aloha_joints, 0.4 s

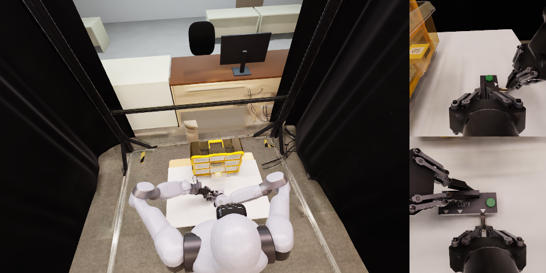R joints 6 64 -84 109 135 12 65, 338 -36 15, 26 -1 -97, -4 -100 0, 10. L joints -15 -53 97 -84 -57 -11 22, 408 -16 47, -2 -77 -64, -100 2 0, 13. Camera -80 74 1383, 63 -3 -78, -9 -100 -3
[-0.255, -0.928, 1.698, -1.458, -0.988, -0.193, 0.384, 0.14, 0.102, 1.116, -1.471, 1.899, 2.356, 0.203, 1.134, 0.11]

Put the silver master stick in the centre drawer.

[-0.255, -0.928, 1.698, -1.458, -0.988, -0.193, 0.384, 0.02, 0.127, 1.100, -1.458, 1.976, 2.368, 0.224, 1.183, 0.05]
